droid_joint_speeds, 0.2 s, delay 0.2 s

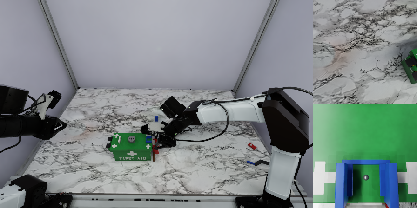R joints 53 109 74 -28 -22 -33, 224 -7 77, -2 57 -82, 100 3 -1, 37. L joints -19 37 54 -62 0 -1, 185 333 236, 67 -23 -71, -31 -95 1, 23. Camera -175 -1 643, 76 0 -65, 1 -100 1

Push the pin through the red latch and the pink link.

[-0.05, -0.06, -0.25, 0.42, -0.17, 0.06, 1.00, 0.00, 0.00, 0.00, 0.00, 0.00, 0.00, 0.76]
